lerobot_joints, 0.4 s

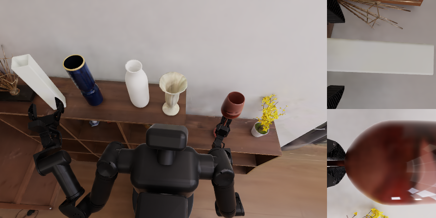R joints 30 -17 -5 -118 -13 -5 -27, 429 -406 267, 92 -39 0, -39 -92 8, 10. L joints 34 18 77 -135 59 26 -8, 292 641 558, 91 39 17, 39 -92 4, 105. Camera -175 4 1358, 49 2 -87, 7 -100 1
{"right_j1.pos": 30.1, "right_j2.pos": -16.9, "right_j3.pos": -5.4, "right_j4.pos": -118.1, "right_j5.pos": -13.0, "right_j6.pos": -5.0, "right_j7.pos": -27.0, "right_grip.pos": 9, "left_j1.pos": 34.5, "left_j2.pos": 17.5, "left_j3.pos": 77.2, "left_j4.pos": -135.4, "left_j5.pos": 59.5, "left_j6.pos": 26.2, "left_j7.pos": -7.6, "left_grip.pos": 100}

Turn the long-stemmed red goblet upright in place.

{"right_j1.pos": 28.2, "right_j2.pos": -18.4, "right_j3.pos": -5.3, "right_j4.pos": -112.6, "right_j5.pos": -18.6, "right_j6.pos": -11.5, "right_j7.pos": -24.8, "right_grip.pos": 0, "left_j1.pos": 34.5, "left_j2.pos": 17.5, "left_j3.pos": 77.2, "left_j4.pos": -135.4, "left_j5.pos": 59.5, "left_j6.pos": 26.2, "left_j7.pos": -7.6, "left_grip.pos": 100}
